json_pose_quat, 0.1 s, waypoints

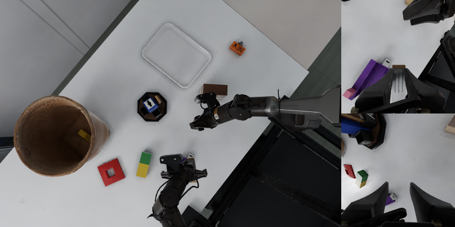R 266 -42 84, 22 44 -87, -47 -73 -49, 44. L 204 95 118, -5 -54 -84, -61 -65 46, 26. Camera 335 44 938, 5 -6 -100, -77 -64 0
{"right": {"position": [0.266, -0.042, 0.084], "rotation": [0.252, -0.929, 0.266, -0.047], "gripper": 0.044}, "left": {"position": [0.204, 0.095, 0.118], "rotation": [0.276, 0.906, -0.313, 0.069], "gripper": 0.026}}

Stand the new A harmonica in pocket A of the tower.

{"right": {"position": [0.291, -0.055, 0.114], "rotation": [0.256, -0.938, 0.129, -0.194]}, "left": {"position": [0.213, 0.083, 0.160], "rotation": [0.356, 0.920, -0.158, 0.038], "gripper": 0.000}}
